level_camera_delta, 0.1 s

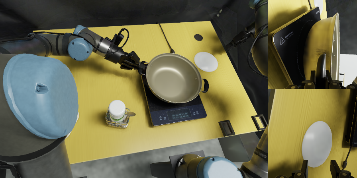R 604 673 610, -66 68 -30, -62 -73 -29, 40. L 91 633 415, 90 37 -22, 36 -93 -8, 18. Camera 762, 8 90 43, 100 -9 0

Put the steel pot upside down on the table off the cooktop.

R500500500500500500499 L516452496501500500482
